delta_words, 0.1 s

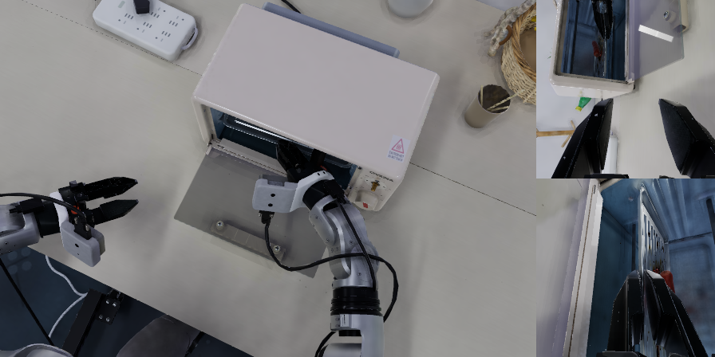R 21 738 304, -48 33 82, 17 -88 45, 5. L -201 724 224, 85 34 40, -17 90 -41, 40. Camera 822, 0 95 32, 100 0 0

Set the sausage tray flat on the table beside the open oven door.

R left 1 up 1 near 4 tipaway 0 close 5 L close 1
